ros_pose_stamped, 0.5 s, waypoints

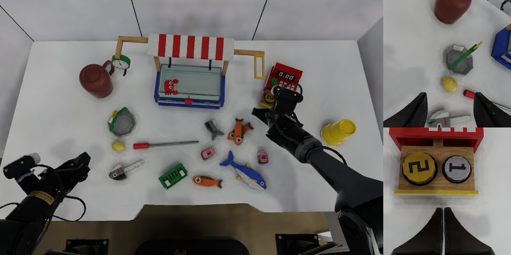R 404 -267 33, 50 -23 -83, -38 -92 3, 0. L 237 274 171, 70 -11 -70, 28 -87 41, 44. Camera 127 2 757, 31 -1 -95, -2 -100 0
right_pose: {position: {x: 0.4041, y: -0.2667, z: 0.0335}, orientation: {x: 0.940, y: -0.182, z: 0.281, w: 0.070}}
right_gripper: {position: 0.0000}
left_pose: {position: {x: 0.2374, y: 0.2741, z: 0.1709}, orientation: {x: 0.897, y: 0.214, z: 0.358, w: 0.145}}
left_gripper: {position: 0.0442}

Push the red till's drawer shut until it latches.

right_pose: {position: {x: 0.4041, y: -0.2620, z: 0.0382}, orientation: {x: 0.937, y: -0.176, z: 0.296, w: 0.055}}
left_pose: {position: {x: 0.2375, y: 0.2742, z: 0.1710}, orientation: {x: 0.897, y: 0.214, z: 0.358, w: 0.144}}
left_gripper: {position: 0.0450}
